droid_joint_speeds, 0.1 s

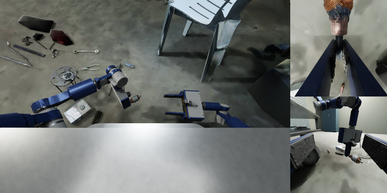R joints -78 75 71 -36 118 96 -134, 400 -109 268, 0 99 12, 100 0 1, 86. L joints -118 -99 148 -56 -26 80 9, 464 130 112, -10 -6 -99, -86 -50 11, 10. Torso joints 10. Base. Camera 115 0 901, 46 0 -89, 0 -100 0

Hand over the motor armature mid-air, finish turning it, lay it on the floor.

[0.00, 0.00, 0.00, 0.00, 0.00, 0.00, 0.00, 0.00, 0.08, 0.03, 0.16, -0.05, 0.30, -0.13, -0.17, 1.00, 0.000, 0.000, 0.000, 0.00]
